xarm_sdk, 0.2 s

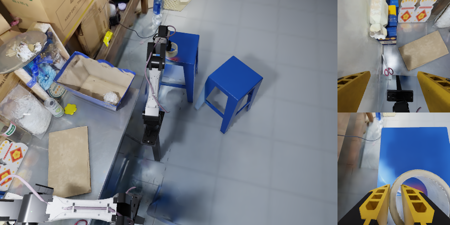R 84 -851 -57, 4 -58 -81, -100 -8 1, 19. L 270 279 306, 46 1 -89, 1 -100 0, 94. Camera -197 234 1183, 10 -43 -90, -97 -23 0
right.set_servo_cartesian([84.1, -850.9, -56.6, 179.3, -35.6, -85.1])
right.set_gripper_position(175)
left.set_servo_cartesian([269.9, 279.0, 306.0, -180.0, -27.4, 0.8])
left.set_gripper_position(850)

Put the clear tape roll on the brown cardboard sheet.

right.set_servo_cartesian([93.4, -818.9, 12.9, 179.7, -38.2, -83.9])
right.set_gripper_position(0)
left.set_servo_cartesian([269.9, 279.0, 306.1, -180.0, -27.4, 0.8])
